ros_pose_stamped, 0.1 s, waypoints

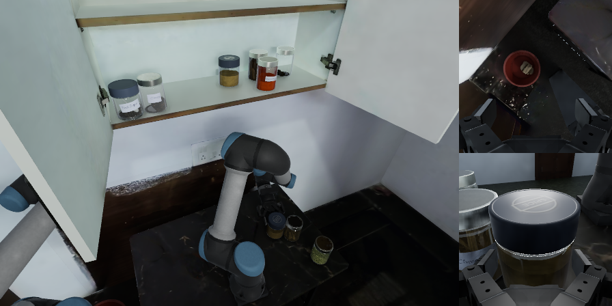R 218 -541 67, -93 13 -34, 13 99 0, 80. L 334 303 320, -1 0 -100, -66 -75 0, 85. Camera -432 -77 1099, 75 -26 -61, -32 -95 0
right_pose: {position: {x: 0.2179, y: -0.5408, z: 0.0670}, orientation: {x: -0.055, y: -0.817, z: -0.039, w: 0.573}}
right_gripper: {position: 0.0799}
left_pose: {position: {x: 0.3345, y: 0.3026, z: 0.3199}, orientation: {x: 0.936, y: -0.353, z: -0.005, w: 0.000}}
left_gripper: {position: 0.0850}

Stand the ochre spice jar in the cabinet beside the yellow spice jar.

right_pose: {position: {x: 0.2185, y: -0.5420, z: 0.0970}, orientation: {x: -0.054, y: -0.818, z: -0.037, w: 0.571}}
right_gripper: {position: 0.0550}
left_pose: {position: {x: 0.3344, y: 0.3026, z: 0.3199}, orientation: {x: 0.936, y: -0.353, z: -0.005, w: 0.000}}
